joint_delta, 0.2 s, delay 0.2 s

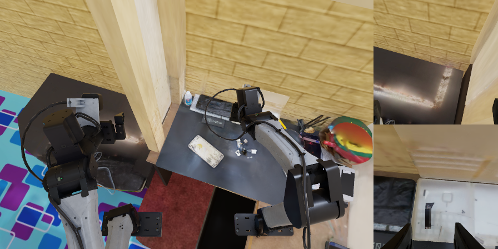R joints 13 92 58 -21 14 20, 402 -179 96, 61 -11 -79, -20 -98 -1, 37. L joints 18 52 65 -48 15 9, 274 271 300, 83 -1 -55, 0 -100 1, 98. Camera -12 33 868, 42 1 -91, 0 -100 -1

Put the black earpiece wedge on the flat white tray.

R452402439456370261501
